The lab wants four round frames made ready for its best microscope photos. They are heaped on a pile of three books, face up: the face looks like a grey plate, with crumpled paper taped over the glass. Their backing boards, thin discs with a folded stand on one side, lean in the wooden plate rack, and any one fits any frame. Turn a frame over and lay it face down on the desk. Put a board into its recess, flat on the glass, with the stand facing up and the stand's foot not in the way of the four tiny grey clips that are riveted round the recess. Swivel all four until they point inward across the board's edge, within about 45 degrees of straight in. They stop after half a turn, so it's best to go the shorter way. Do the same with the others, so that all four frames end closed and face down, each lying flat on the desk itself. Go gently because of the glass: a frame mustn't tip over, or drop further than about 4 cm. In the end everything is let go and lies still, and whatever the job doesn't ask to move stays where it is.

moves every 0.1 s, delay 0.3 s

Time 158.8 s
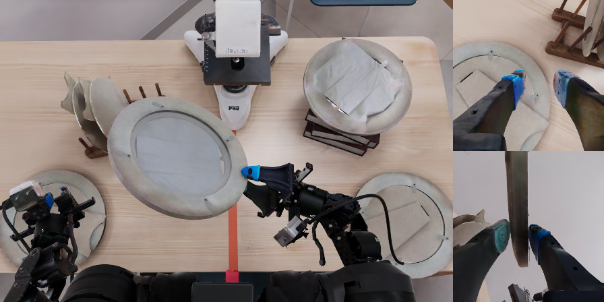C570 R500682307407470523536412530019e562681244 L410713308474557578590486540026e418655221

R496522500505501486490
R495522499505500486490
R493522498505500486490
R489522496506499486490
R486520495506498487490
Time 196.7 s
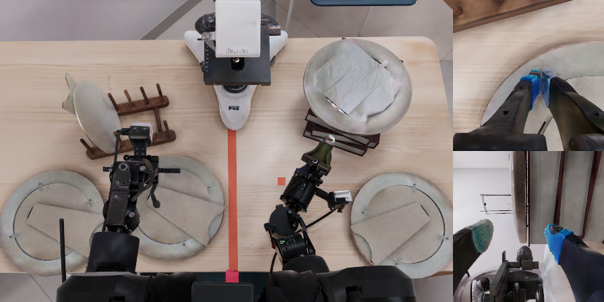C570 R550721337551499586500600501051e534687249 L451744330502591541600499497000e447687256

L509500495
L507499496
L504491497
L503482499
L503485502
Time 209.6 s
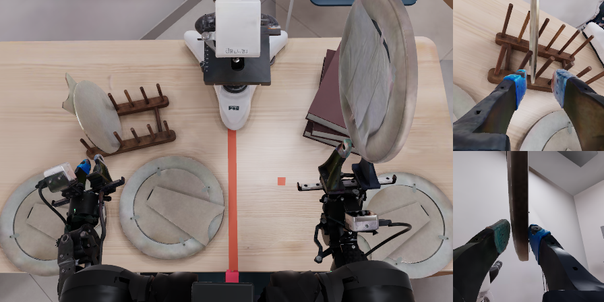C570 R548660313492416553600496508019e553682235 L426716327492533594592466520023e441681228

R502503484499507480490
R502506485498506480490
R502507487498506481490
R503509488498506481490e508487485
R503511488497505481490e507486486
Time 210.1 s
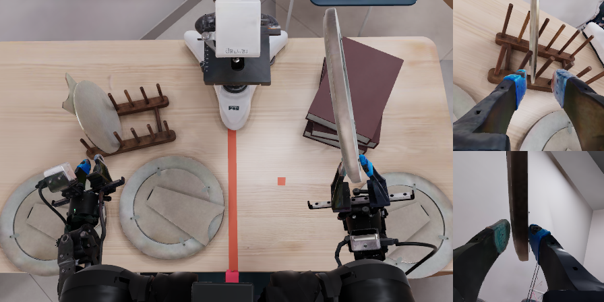C570 R546660307468423556593463504019e560677228 L426716327492533594592466520023e441681228

R504514489497505481490
R505515490497505481490
R505517491497505481490
R506518491497504481490
R506519492498503481490
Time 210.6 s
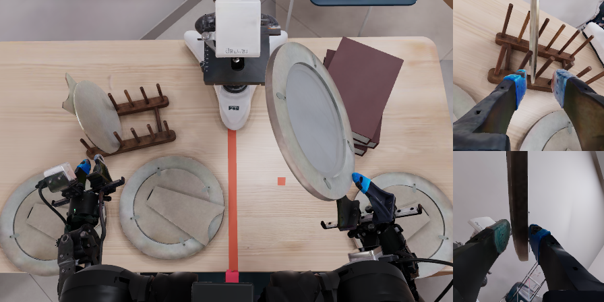C570 R544667301445443561575434505019e565670222 L426716327492533594592466520023e441681228

R507522493498503481490
R509525494497504481490
R509526494497503481490e511485498
R509527495497502481490e511488499
R507529495497502481490
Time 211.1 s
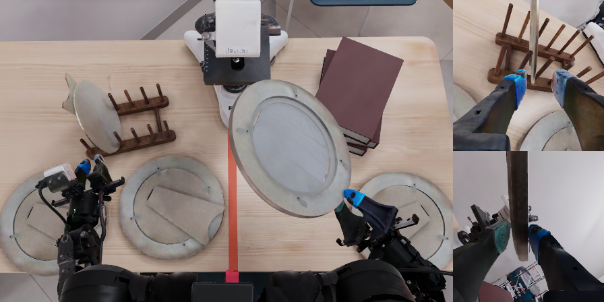C570 R544680297429474565544411512019e570664219 L426716327492533594592466520023e441681228

R507531495497501482490
R508530497498501482490
R506530499498501482490
R504528501499501483490e496504500
R503514501501501491490e494506498
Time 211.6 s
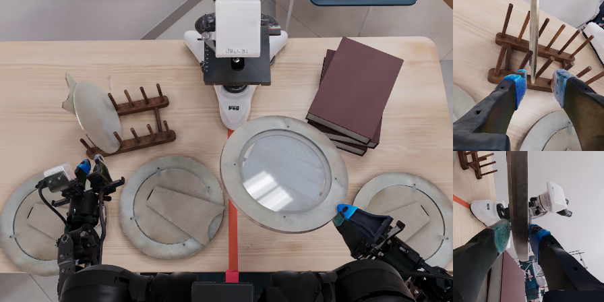C570 R545697295423507564508403522019e573661219 L426716327492533594592466520023e441681228

R503510504502502493490
R505510506503503492490
R503512504502502492490
R501507503502501495490
R500505502502501496490
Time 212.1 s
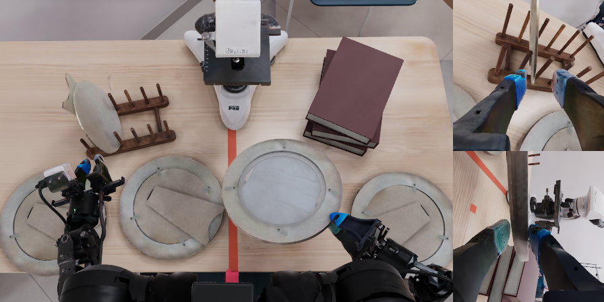C570 R546710294427531561483405528019e572662220 L426716327492533594592466520023e441681228

R500503503503501497490e494505499
R499501504504501499490e493506499
R499499504504501499490
R502500505504502498490
R501501503503502498490
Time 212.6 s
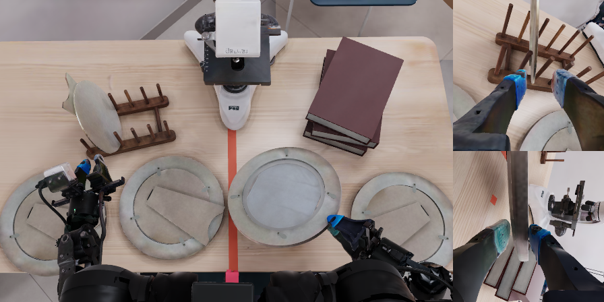C570 R545716294429540558473409530019e572663220 L426716327492533594592466520023e441681228

R499498503504501500490
R498495503504501502490
R498493503504501503490
R499493503504501503490
R499493503504501503490
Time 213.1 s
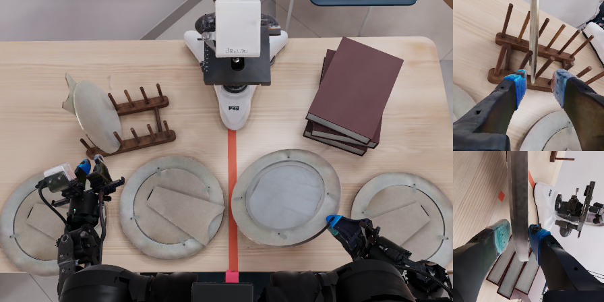C570 R546718295432545558467411530019e571664220 L426716327492533594592466520023e441681228

R499493503504502503490
R500496501503501502490
R499498499
hold
hold
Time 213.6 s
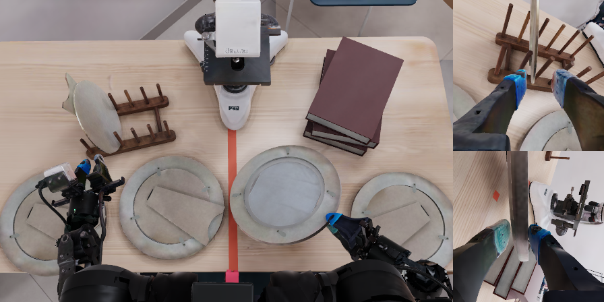C570 R545717295432541560469409528019e571664220 L426716327492533594592466520023e441681228

hold
hold
hold
hold
R505508501
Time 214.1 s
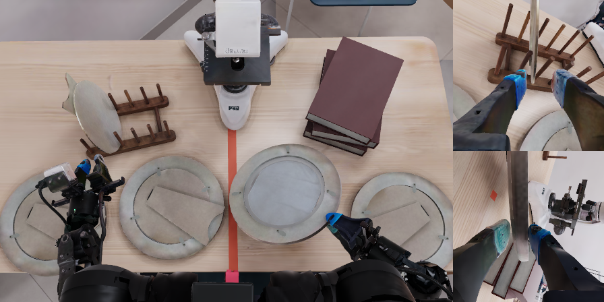C570 R545717295432541561470409527019e570665221 L426716327492533594592466520024e441681228

R510516502
R509521503
R505520503
R502518501500500499522
R502516500499500499522
R503520498496500496536
R502524497493499494522
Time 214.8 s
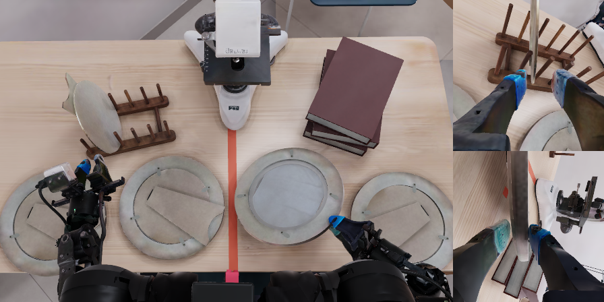C570 R548725296432539562470408526022e570669225 L426716327492533594592466520024e441681228

R501524498490500491519
R501523500488500488509
R498519500487499487507
R498517500487498486500
R498514501488498486500e516490508
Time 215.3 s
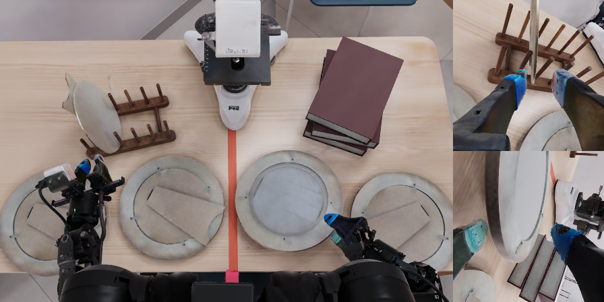C570 R549734295436551558462414535064e569671227 L426716327492533594592466520024e441681228

R499512501488499486500e520489512
R503508498491497489500
R505505495495497493500
R511503492498498495500
R514503489498499497500e515485504
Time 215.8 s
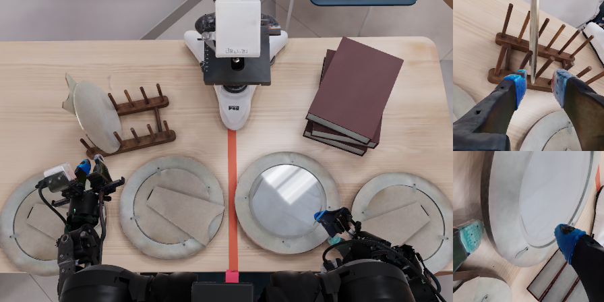C570 R547741296450574544446433552069e574668230 L426716327492533594592466520024e441681228

R516495487498499497500e521477503
R516488484497498495500
R511479485497498496500
R512472490498498497500
R510483494498498496500
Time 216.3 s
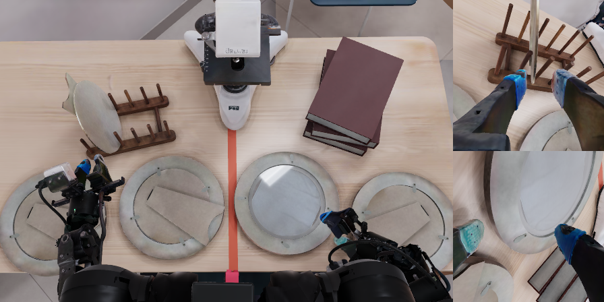C570 R551738293450575544445434551069e579662230 L426716327492533594592466520024e441681228

R506497495498498496500
R504503495498499497500
R505504496498499497500
R505504497498499497500
R505504497498499497500
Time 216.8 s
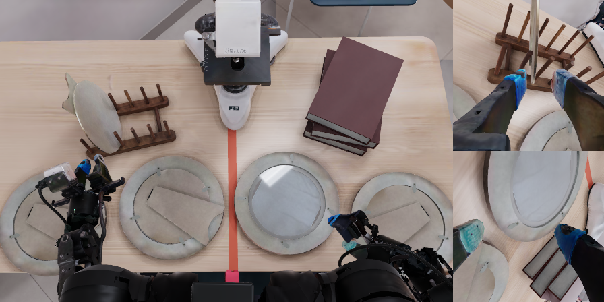C570 R553730291450575543445434551069e583653228 L426716327492533594592466520024e441681228

R504503498
R503501499
R502501500
hold
hold
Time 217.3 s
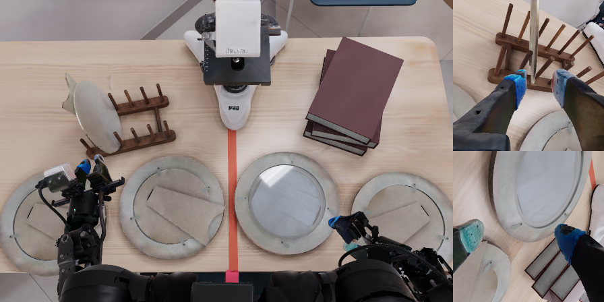C570 R553731290451576542444435552069e583653228 L426716327492533594592466520024e441681228

hold
R503500501498505501495 L498497503495502498500
R505498504497510503495 L496495506490504497500
R506496508496515506490 L491486511488506498500
R507496508494517507493 L490481514487507498500
R507497508494518507489 L490479515486506498500
R507496508495517506492 L490479515486506498500
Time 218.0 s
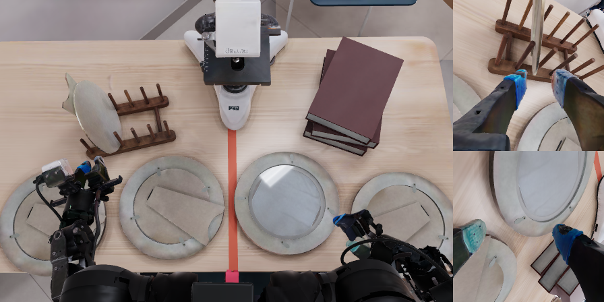C570 R556730292454577543449437559064e583653228 L425717326497545589591464521024e438680230

R507497508495517507489 L491477516486507498500
R507496510495518507492 L489477516486506498500
R507497509495518507489 L490480514487505498500
R508496511495518506492 L492482512489504498500
R507495512495518507489 L496489508494502499500
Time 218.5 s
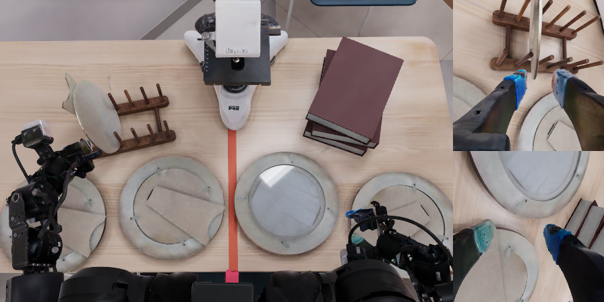C570 R560730294459578547478441578047e581655226 L421709332511567573591465519024e426675241

R507495512496517507492 L498495505
R508495511496517507489
R508496511495518507492
R508496511495518507489e501502503
R507495511496517507492e503499505
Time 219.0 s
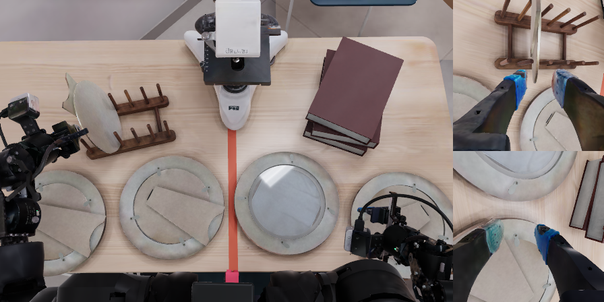C570 R566729298466580550513452587027e578659225 L418704336515576563592466520024e420671250

R508496509495515505489
R507497508494516506493
R508494512496518507493
R508494511496518508500e503500506
R508494511496517507492e508496508
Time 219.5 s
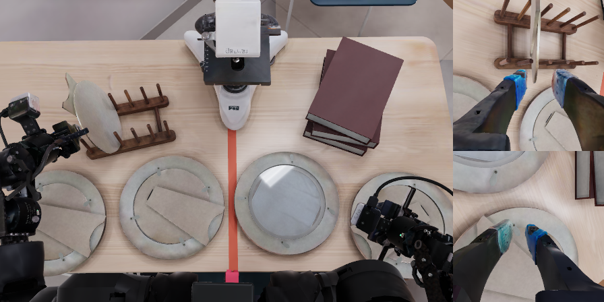C570 R571728302474583550544464582010e578661226 L419704336515576563592466520024e420671251

R511497508494515505500
R508498507494516507500
R509497508495517507500
R510496509495518507500e509494510
R510496509495517507500e514489511
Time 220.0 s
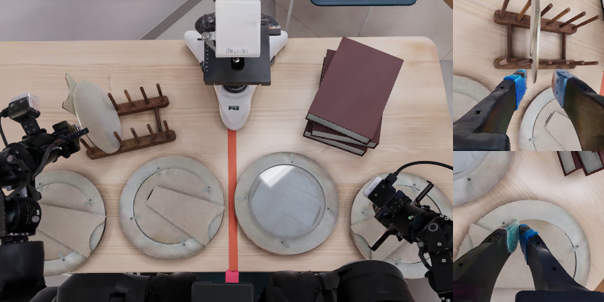C570 R575726305478584549569477569000e578662229 L419704336515576563592466520024e420671251

R508499503496509502500
R505500502497508503500
R504499503496509505500e507493507
R506497505497510504500e509492508
R506499503497506501500
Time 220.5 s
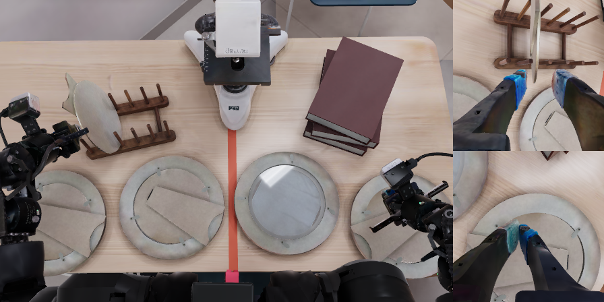C570 R580725308482586547586490550000e580662232 L419704336515576563592466520024e420671251

R504500502497507503500
R505499503497509504500
R505498504498508503500
R502498504499504501500
R500499502e503496502
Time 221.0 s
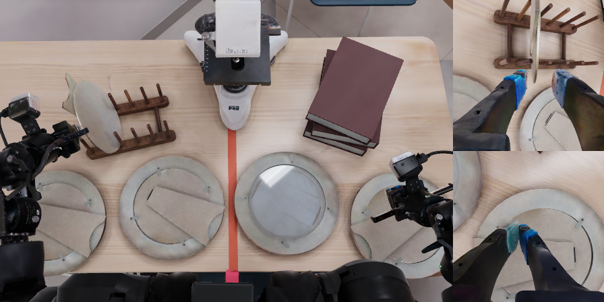C570 R582725309483588544593499537000e582660235 L419704336515576563592465520024e420671251

Re503495502
hold
R499501499
hold
L501506505
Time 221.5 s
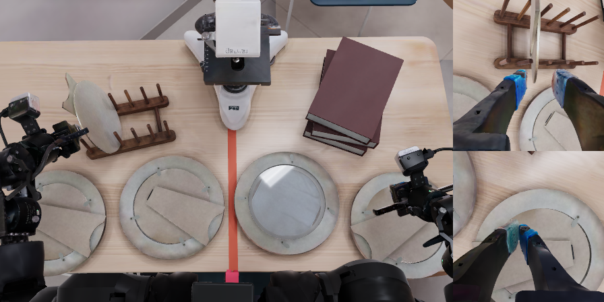C570 R583724310485588544595500532000e583660236 L419704336515576563592465520024e420671251

L503512510
L504515512
L505515513
L504515513
L504515513
L502509508501500500476
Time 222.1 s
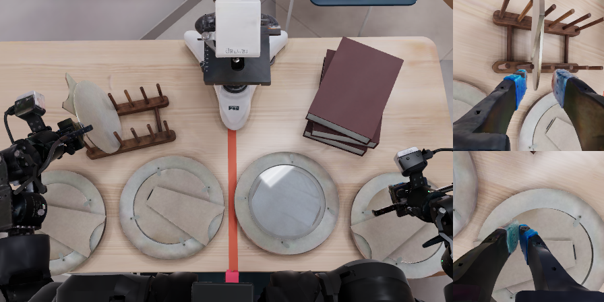C570 R583724310484588544595501532000e583660236 L419709340515576563592466521024e422672254

L501503504501500500476
L500500501500500501489
hold
hold
hold
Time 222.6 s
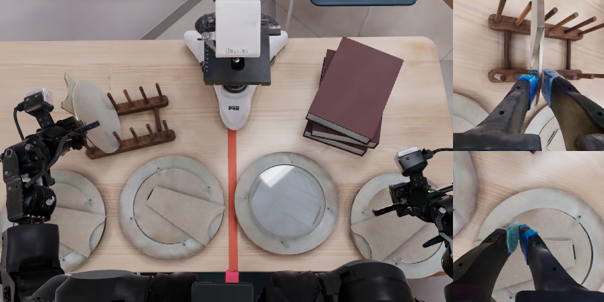C570 R583724310484588544595501532000e583660236 L420712343515576563592466520003e424674258

L496488500
L492476500
L492466500
L491458503503500500498
L493457503503500500498
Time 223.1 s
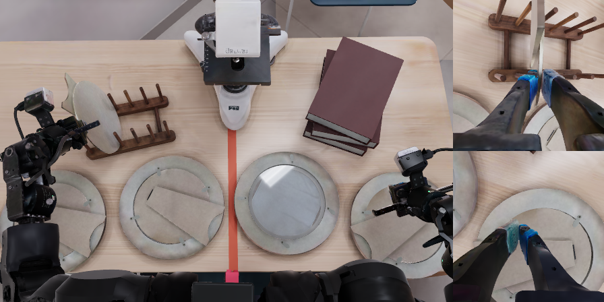C570 R583724310484588544595501532000e583660236 L420712342515577562592466521003e423673258

L493458502
L494460503
L495463502
L496476502
L498488502
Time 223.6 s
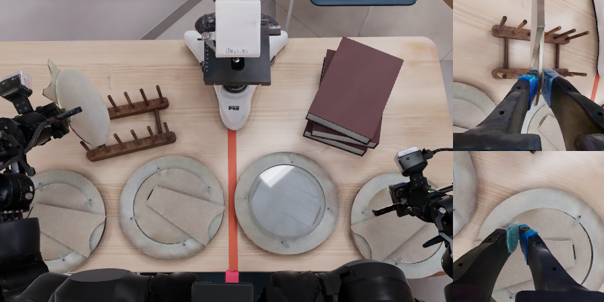C570 R583724310484588544595501532000e583660236 L417695342516578561591465521003e419668259

L500495501
L500496501
L500496501
L499496502
L499496501
L499498501
hold
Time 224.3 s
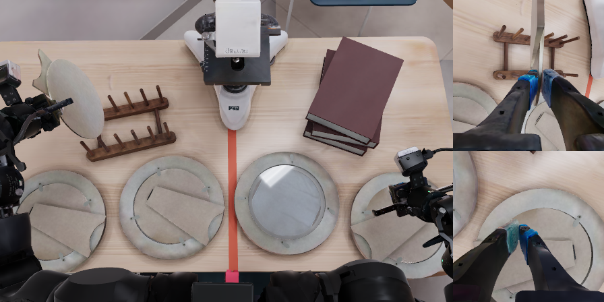C570 R583724310484588544595501532000e583659236 L416688342515577562591465521003e417666260

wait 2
L504499500504504502498
L508498500507508505498
L513499498509512507498
L515499497511513507498
L516500497512513507498
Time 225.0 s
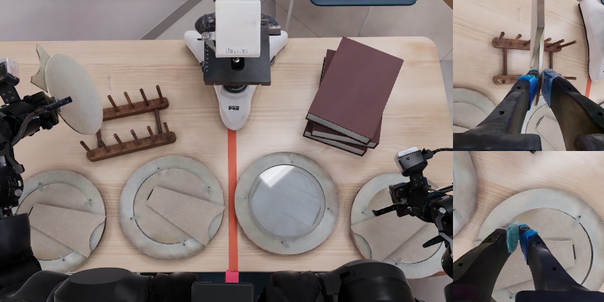C570 R583724310484588544595501532000e583659236 L417686343516573566593467514003e417666259

L516502497511513508498
L516505496511514508498
L516505495511514508498
L515507493511513508498
L515508493511513508498
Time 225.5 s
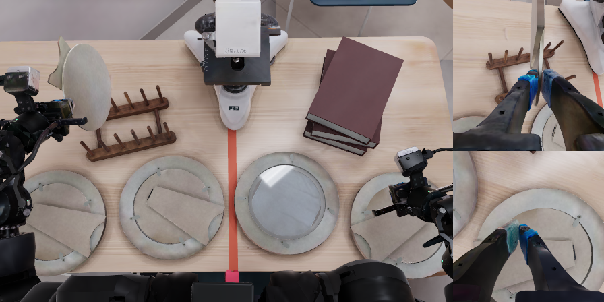C570 R583724310484588544595501532000e583659236 L424684343523560576597481485003e418668252

L515509491510514507498
L515508489510514507498
L514508487510514507498
L515509486510514506498e494491484
L515509485510514506498e491487485
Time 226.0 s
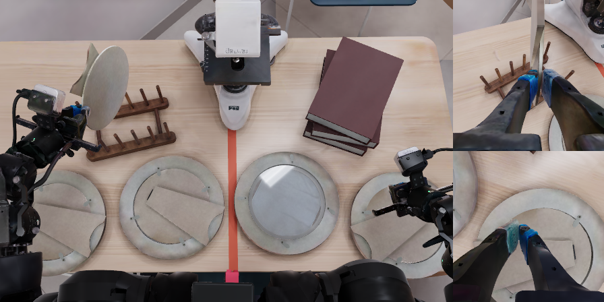C570 R583724310484588544595501532000e583659236 L431686340533549581593499462003e419670246

L515512482508516508498
L515512482508515507498
L515510483509515506498
L515511482509515506498e491486493
L515511482509514506498e488482495
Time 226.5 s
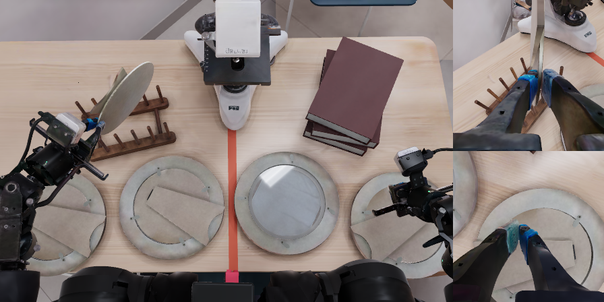C570 R583724310484588544595501532000e583659236 L439688334549537579578521441003e418667240

L515515481508515507498
L516514482509514506498
L517513483509514506498e492488503
L518512484510514505498e491488506
L519515484509515507498
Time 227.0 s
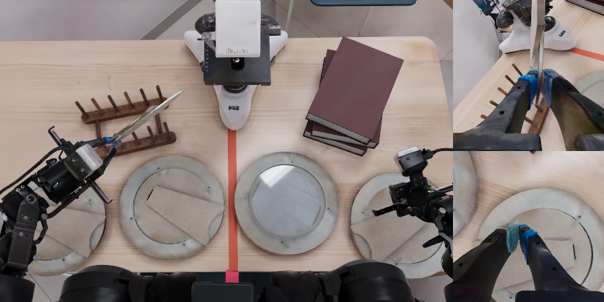C570 R583724310484588544595501532000e583659236 L447692326566529570557542429003e416663238

L520514486510514506498
L522511488512514505498
L523512489512514504498
L525513491511514504498
L526513492512514504498
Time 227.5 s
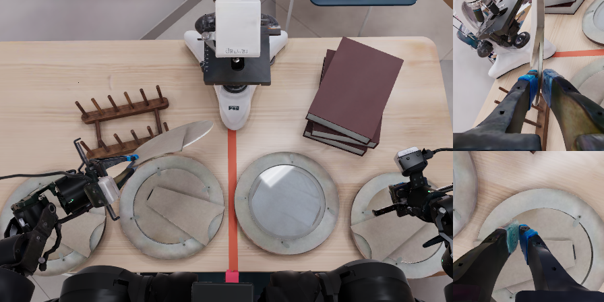C570 R583724310484588544595501532000e583659236 L456697319579525556532561428003e414662240

L527513493512514503498
L528514494512514503498
L530514495512514503498
L532514496512515503498
L533514497512515504498
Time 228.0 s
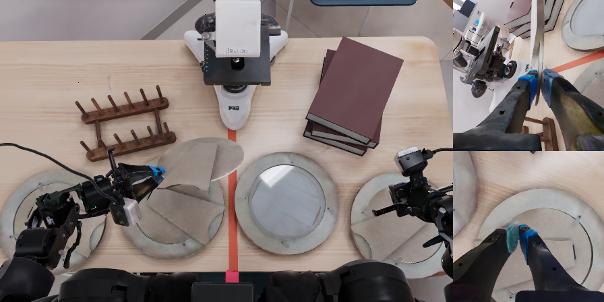C570 R583724310484588544595501532000e583659236 L468704314589522539508578438003e417668245

L533514498512515504498
L533514498511515504498
L533514499511515504498
L533514499512515504498
L534514499511515504498
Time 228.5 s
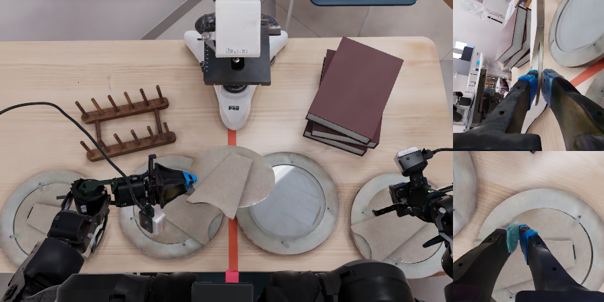C570 R583724310484588544595501532000e583659236 L483711312595524519487589457003e424675254

L533514499511515504498
L532512499511514504498
L521508499507509503498
L517506499506508502498
L517508499506508503498
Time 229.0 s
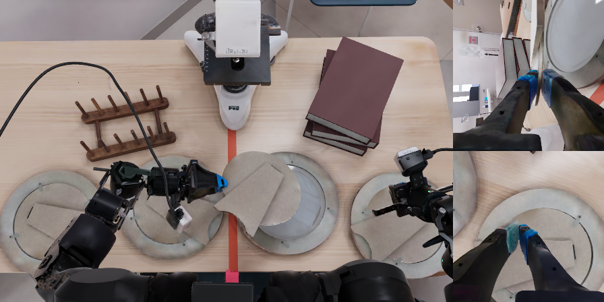C570 R583724310484588544595501532000e583659236 L498719311595530499470594481003e433679264

L518508499506508502498
L516505498505506501498
L512505499504505502498
L510505499503504501498
L509504500503504501498
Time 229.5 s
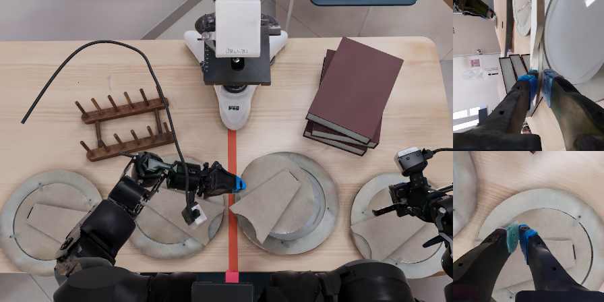C570 R583724310484588544595501532000e583659236 L506722311593535490464593496003e440680270

L508504498503504501498e502495510
L509503499503504501498e501495511
L508504498503504502498
L504503499
L504501499
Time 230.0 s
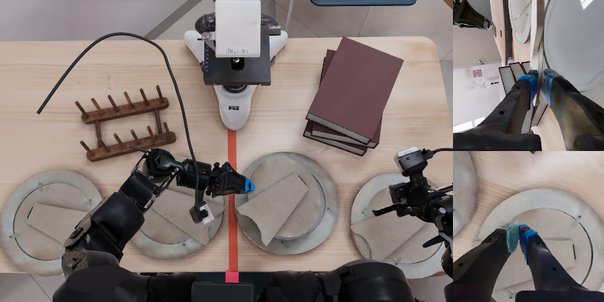C570 R583724310484588544595501532000e583659236 L510724311591538485462593504003e442679274

hold
L502501500
L502500499
L502500499
hold
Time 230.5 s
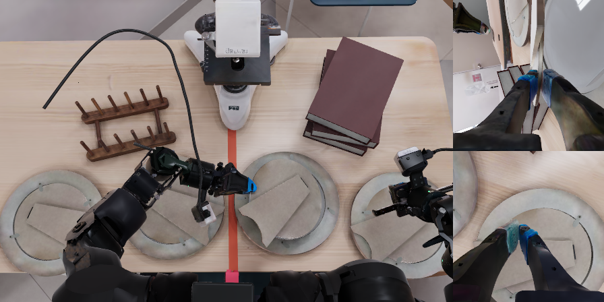C570 R583724310484588544595501532000e583659236 L511725311590539484461592506003e443679276

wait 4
L502506501
L505513503
L504516503
L502515502
L502509500
L504503500
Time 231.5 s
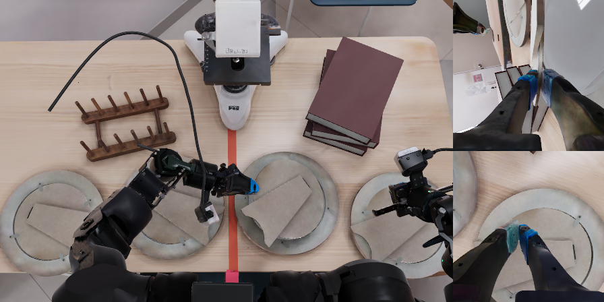C570 R583724310484588544595501532000e583659236 L513729311591539484462592507003e447679277

L502500500500500500524
L501499500500500500524
L500502500500500504537e494496504
L500504501500500507523e492495505
L500507499502501512525
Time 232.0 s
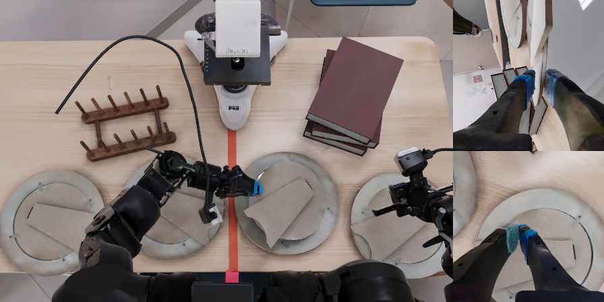C570 R583724310484588544595501532000e583659236 L515731311591539484462592507023e450679278

L499510500503500516515
L500510499503501518511
L501508500504501519505
L501507500504501518500
L501506499503501517500e500492511
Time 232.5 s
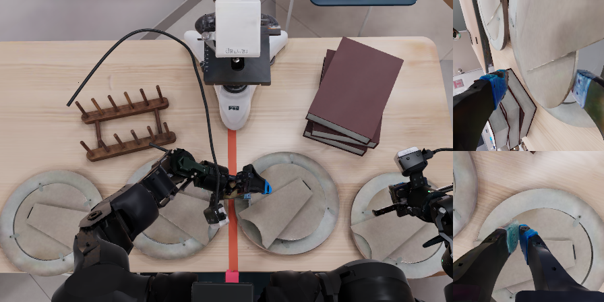C570 R583724310484588544595501532000e583659236 L516734311582555485446583508058e447677280

L496504501502500511500e498492509
L492501502502501506500
L488498502
L485497503
L486485503
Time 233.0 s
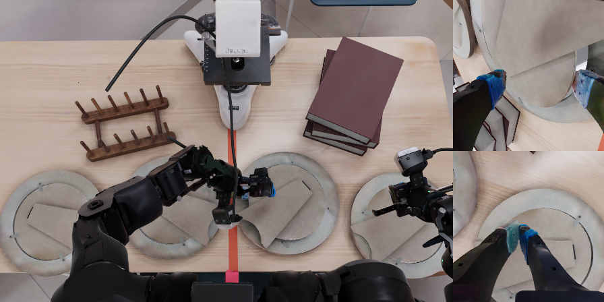C570 R583724310484588544595501532000e583659236 L515738311565575488426566513062e446674283

L489473502
L494478503
L497491503
L498499501
L498500501
